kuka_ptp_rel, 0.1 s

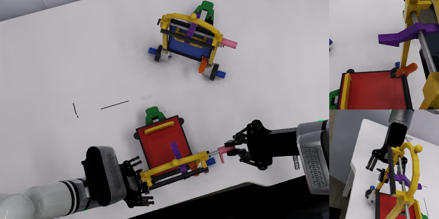R joints -1 80 -117 -104 94 47 -97, 253 -112 208, 23 72 -65, 93 4 37, 12. L joints -25 -87 138 83 87 41 -107, 249 64 118, 4 -66 -75, -100 -5 0, 10. Camera 163 50 978, 25 -7 -97, -27 -96 0

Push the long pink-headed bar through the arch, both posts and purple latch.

R: PTP_REL {A1 0.12, A2 0.05, A3 -0.07, A4 -0.07, A5 -0.14, A6 -0.03, A7 0.24}
R: GRIP(0.0)
L: GRIP(0.0)
